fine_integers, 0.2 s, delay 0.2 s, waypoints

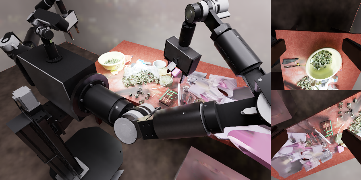R 284 -454 419, 17 8 -98, 33 94 13, 74. L 426 455 314, 21 3 -98, 96 19 21, 74. Camera -273 -624 872, 58 41 -70, 58 -82 0
28448,-45393,41887,5102,29400,1640,7400,42646,45520,31380,18945,23149,2363,7364

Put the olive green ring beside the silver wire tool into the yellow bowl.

39752,-32971,30119,10877,29857,1661,7400,42644,45513,31355,19056,23166,2452,7354
